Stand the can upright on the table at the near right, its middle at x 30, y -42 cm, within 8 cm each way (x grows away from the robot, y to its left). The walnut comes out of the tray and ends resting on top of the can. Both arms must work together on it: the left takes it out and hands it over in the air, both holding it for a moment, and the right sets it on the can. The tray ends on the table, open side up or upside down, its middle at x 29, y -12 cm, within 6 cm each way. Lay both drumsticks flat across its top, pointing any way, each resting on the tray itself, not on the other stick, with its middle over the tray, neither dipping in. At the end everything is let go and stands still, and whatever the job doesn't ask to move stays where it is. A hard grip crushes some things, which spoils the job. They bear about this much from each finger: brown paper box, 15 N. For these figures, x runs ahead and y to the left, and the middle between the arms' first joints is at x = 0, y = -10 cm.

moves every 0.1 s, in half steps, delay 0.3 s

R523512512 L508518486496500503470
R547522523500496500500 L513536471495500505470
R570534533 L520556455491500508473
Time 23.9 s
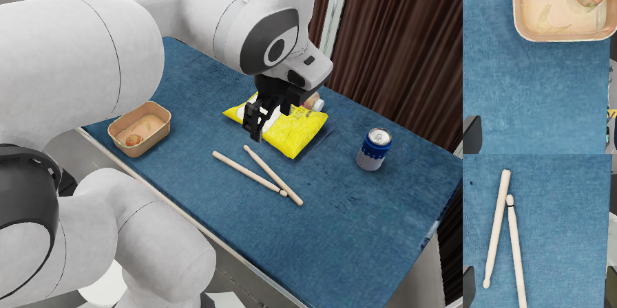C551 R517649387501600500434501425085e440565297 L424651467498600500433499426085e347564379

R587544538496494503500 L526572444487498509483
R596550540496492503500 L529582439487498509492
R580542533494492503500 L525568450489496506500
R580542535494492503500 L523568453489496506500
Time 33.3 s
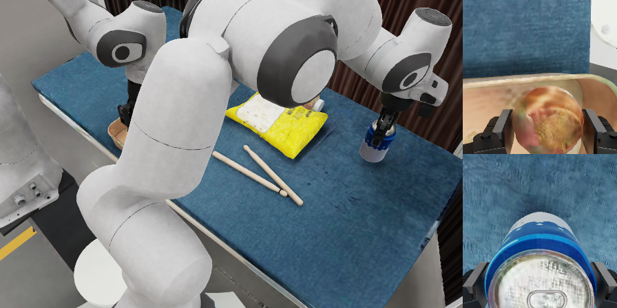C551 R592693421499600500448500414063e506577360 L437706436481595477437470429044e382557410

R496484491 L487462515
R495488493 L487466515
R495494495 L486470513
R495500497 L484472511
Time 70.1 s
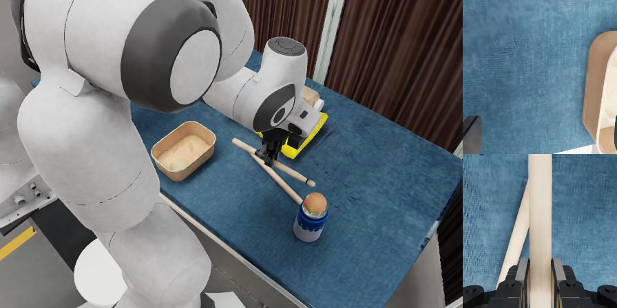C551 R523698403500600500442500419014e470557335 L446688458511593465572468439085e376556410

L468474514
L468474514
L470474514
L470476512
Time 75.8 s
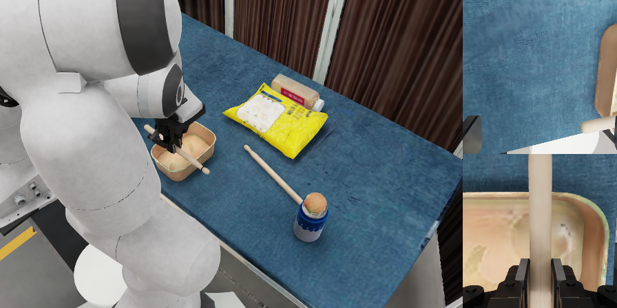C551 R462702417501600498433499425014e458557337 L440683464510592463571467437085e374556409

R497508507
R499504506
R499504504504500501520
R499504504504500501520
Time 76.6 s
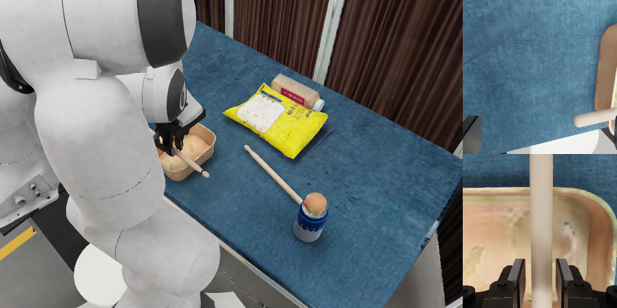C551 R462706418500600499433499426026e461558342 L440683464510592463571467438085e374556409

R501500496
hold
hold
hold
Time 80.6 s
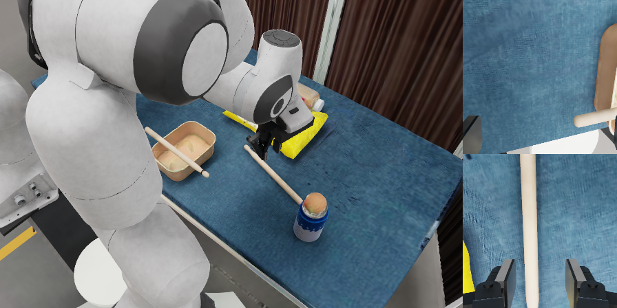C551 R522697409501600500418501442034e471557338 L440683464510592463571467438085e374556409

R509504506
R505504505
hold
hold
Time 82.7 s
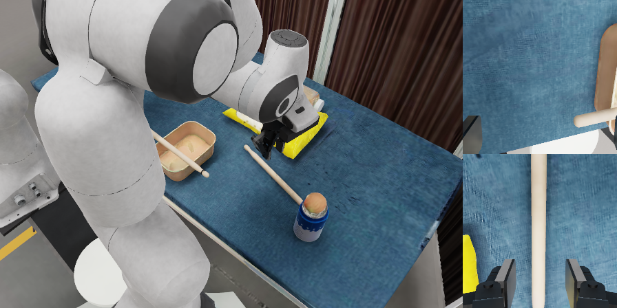C551 R524698410500600500420500440034e474558339 L440683464510592463571467438085e374556409

hold
R500524500
R502546502
R505574503
R507600507
R510594508
R508590511
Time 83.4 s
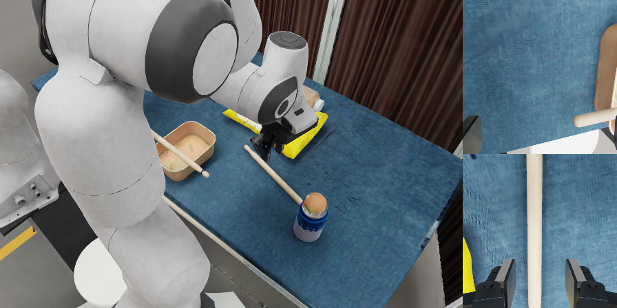C551 R523699409499600500420500440034e475558340 L440683464510592463571467437085e374556409

R509582515
R510564518
R508552521
R511542522
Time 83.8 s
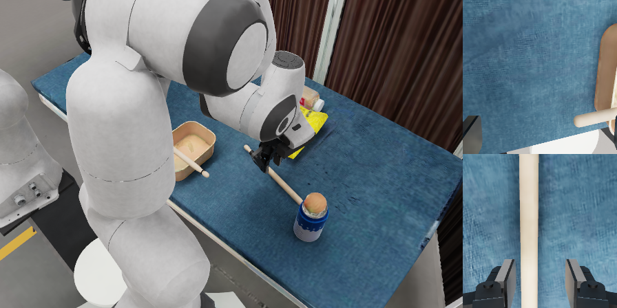C551 R523709408499600500420499440034e481560345 L440683464510592463571467437085e374556409

R511538522
R510530520
R510526518
R510520518
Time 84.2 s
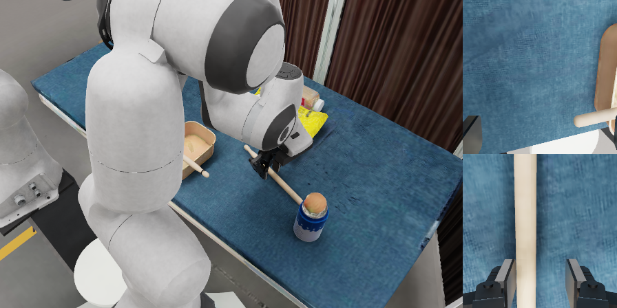C551 R523716408499600500420499440034e486563349 L440683464510592463571467437085e374556409

R510518518
R510516518502502498466
R507516517502502498466
R507516515500502498469
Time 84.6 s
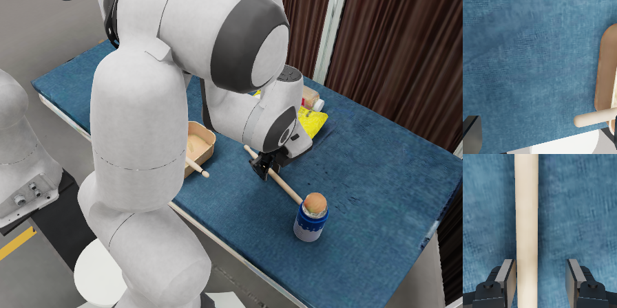C551 R523717408499600499420499440034e488564351 L440683464510592463571467437085e374556409

R504514511500500500478
R501510506500500500486
R500510502500500502487
R498510500500500502487
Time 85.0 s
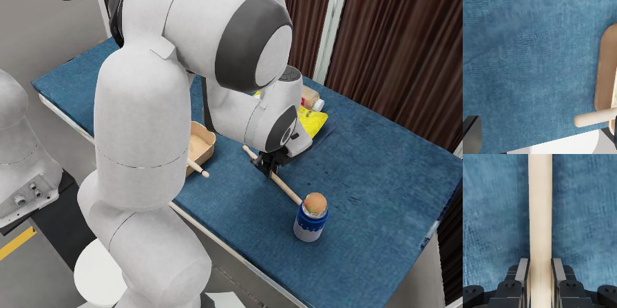C551 R524718410500600500420500440014e489565352 L440683464510592463571467437085e374556409

R498510500
R498510500
R498510500
R498510500
R498488500
R498464500
R498424500
R498384498
R498368492
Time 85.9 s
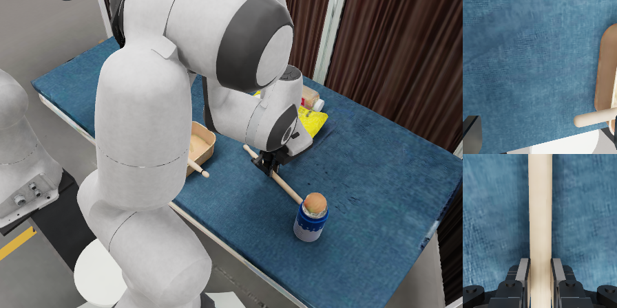C551 R525718410501600500420501440013e488565351 L440683464510592463571467437085e374556409

R497364486
R494398481
R489434478
R487464476
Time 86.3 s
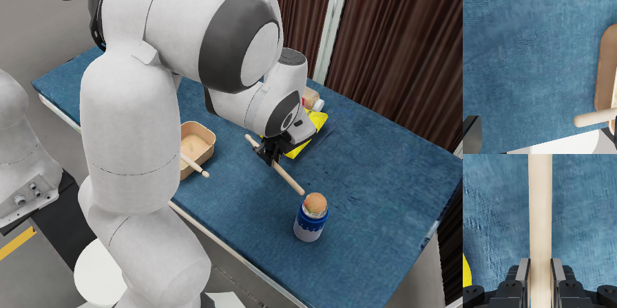C551 R525708413500600500419500442013e483562347 L440683464510592463571467437085e374556409

R485482476
R485486476
R490484480
R493484487
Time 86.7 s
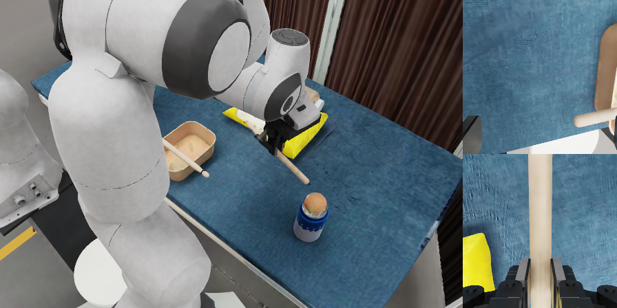C551 R526699413501600501419501442013e476559342 L440683464510592463571467437085e374556409

R496486493
R500492498
hold
hold
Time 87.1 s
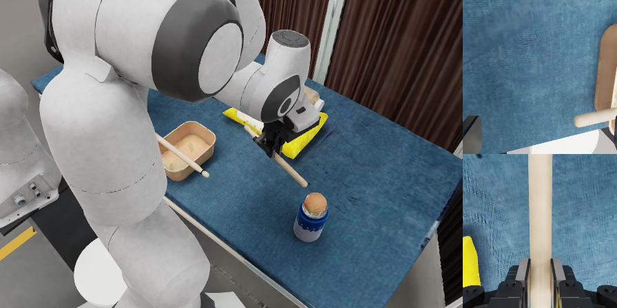C551 R525698410499600500420499441013e475558340 L440683464510592463571467437085e374556409

R500504502
R501504504
R501504504
R501504504
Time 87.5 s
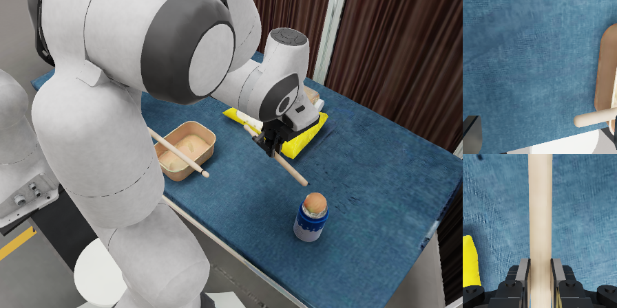C551 R524697410500600500420500440013e473558339 L440683464510592463571467437085e374556409

R501504504
R501504504
R501504504
R501504504
R501504504
R503504504
R503502506
R503500506
R503498504
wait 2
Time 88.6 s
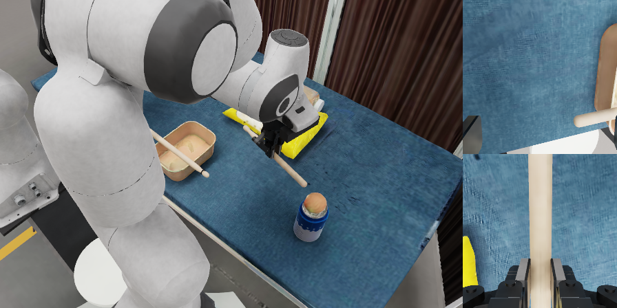C551 R524698410499600500420500440013e473558339 L440683464510592463571467437085e374556409

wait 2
R475500509500498500490
R451498518500496500490
R424496527500492500490
R405496533500490498490
R396494531500492498490
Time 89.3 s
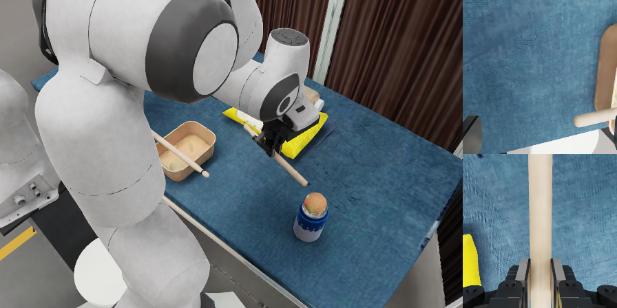C551 R524697411499600500420500440013e473558339 L440683464510592463571467437085e374556409

R420492516
R423490513499496496490
R425486511499496496490
R413486515499494496490
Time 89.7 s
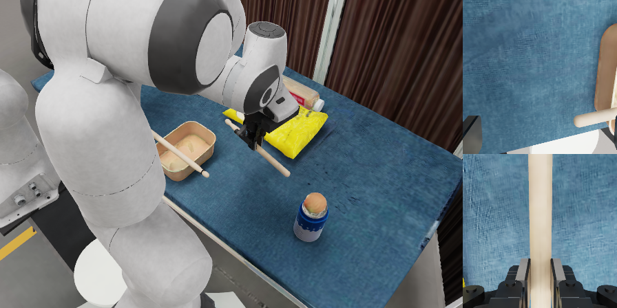C551 R512698417498600500424499435013e471558340 L440683464510592463571467437085e374556409

R428486508
R424486509499496496490
R422486509499496496490
R415486513499496496490
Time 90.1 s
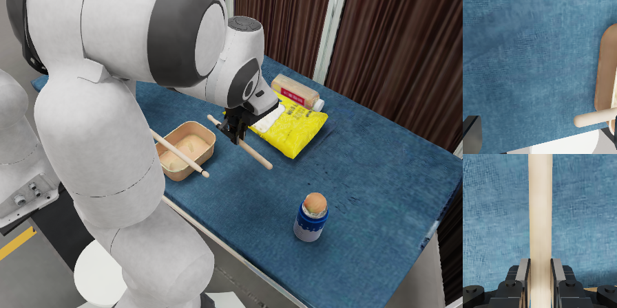C551 R501698422498600500427499432013e469558341 L440683464510592463571467437085e374556409

R432486507
R429488510499496496490
R427490514499496496490
R416492520499494496490
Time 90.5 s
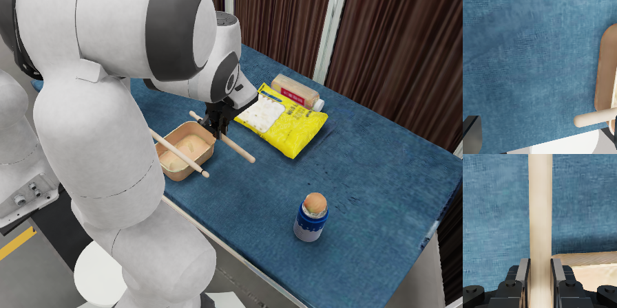C551 R489697425498600500430499429013e467558341 L440683464510592463571467437085e374556409

R434494515
R447520512
R463546509498498498490
R479554506
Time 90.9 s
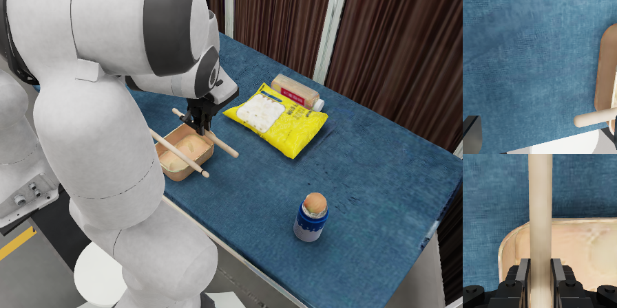C551 R478697428499600501433500426013e465558342 L440683464510592463571467437085e374556409

R487552507
R491544506
R497534507
R502520508
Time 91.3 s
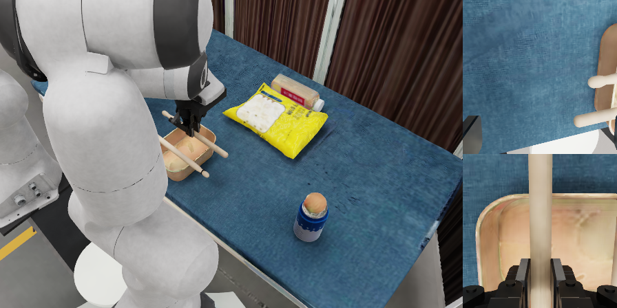C551 R473701429499600500434499425013e466559345 L440683464510592463571467437085e374556409

R504512507
R503510504
R503510504
R502510502502502498521
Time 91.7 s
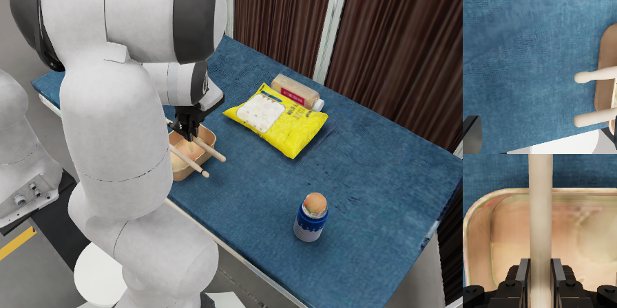C551 R472705430499600499434498424013e469560349 L440683464510592463571467437085e374556409

R502510502502502498521
R502510502502502498520
R502506500500502498512
hold
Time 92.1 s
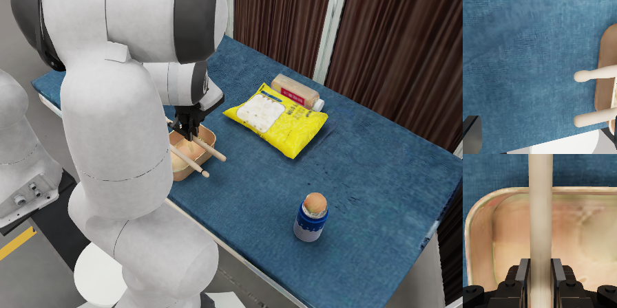C551 R472705430499600500434499425018e469560349 L440683464510592463571467437085e374556409

R498494500
R498492502
R498492502
R500494500
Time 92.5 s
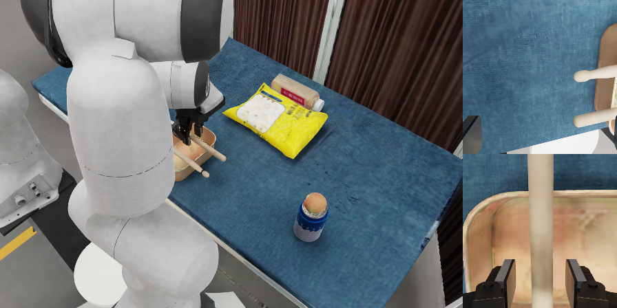C551 R472707430499600499433499425034e471561351 L440683464510592463571467437085e374556409

R504494497
R503496495
R503496495
R503472495
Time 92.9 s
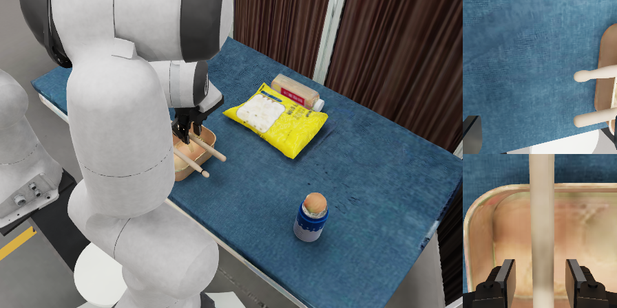C551 R472707431500600500433500425034e470561351 L440683464510592463571467437085e374556409

R503446495
R521416484500500500540
R537392472500498500540
R557400458502496500540
R571418447502496500540
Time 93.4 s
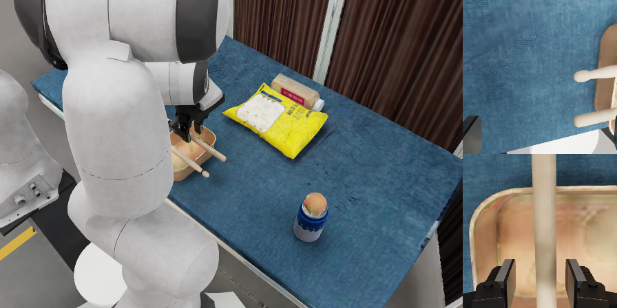C551 R473704431500600500432500426035e469560348 L440683464510592463571467437085e374556409

R578442440500496500531
R579460434500496502522
R579466436499496504514
R574468439501496504506
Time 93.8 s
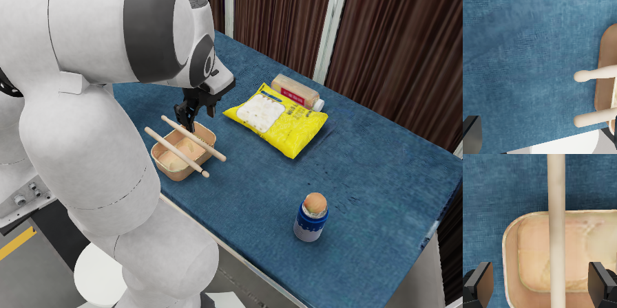C551 R481690428501600500432501427067e461557336 L440683464510592463571467437085e374556409

R574466441
R572464441
R570464441501496504500
R568464442501496504500
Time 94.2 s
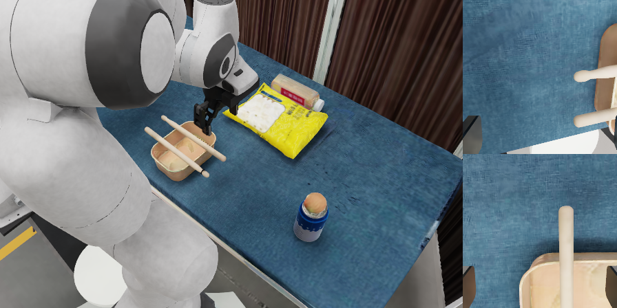C551 R493684420501600500432501427085e458556328 L440683464510592463571467437085e374556409

R561468447501494504500
R554474453500494502500
R543478459500494502500
R532486465498494502500
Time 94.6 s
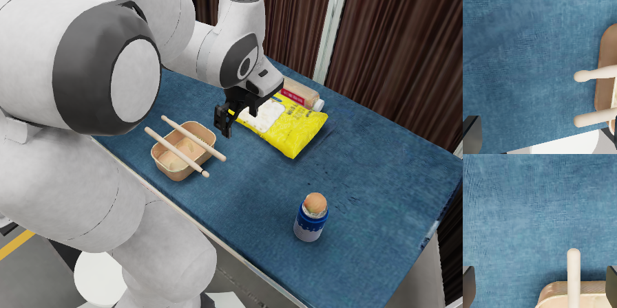C551 R505678414501600500432501427085e456556323 L440683464510592463571467437085e374556409

R527488470498494500500
R523490473498494500500
R522492477498494500500
R520492478498494502500
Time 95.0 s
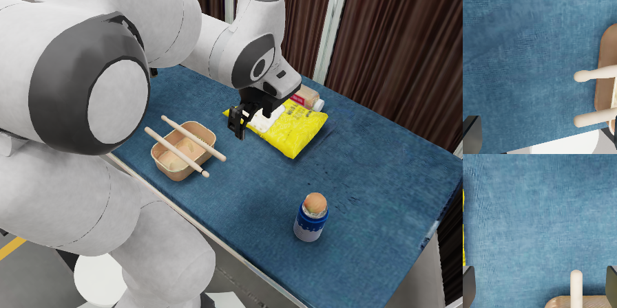C551 R511675409500600501431501427085e454557320 L440683464510592463571467437085e374556409

R519492480498494502500
R519492480498494502500
R519492482498494500500
R515492485498494500500
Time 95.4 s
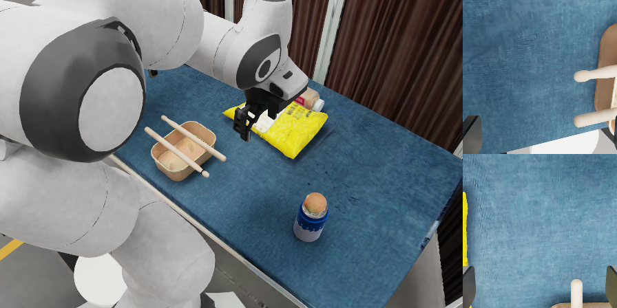C551 R514674407501600501431501427085e454557319 L440683464510592463571467437085e374556409

R512494487498494500500
R506496491498494502500
R504498491498494502500
R504498491498494502500
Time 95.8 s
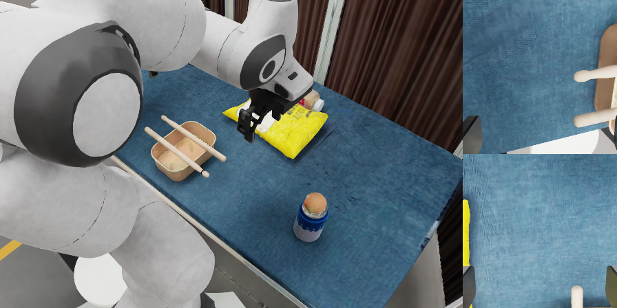C551 R516673406501600501431501427085e454557319 L440683464510592463571467437085e374556409

R505500493498494502500
R505498493
R502500498
hold
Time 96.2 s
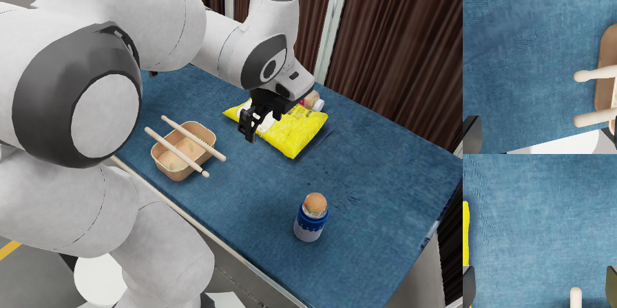C551 R516673405501600500432501427085e453557319 L440683464510592463571467437085e374556409

hold
R496500503
R496500503
R496500503
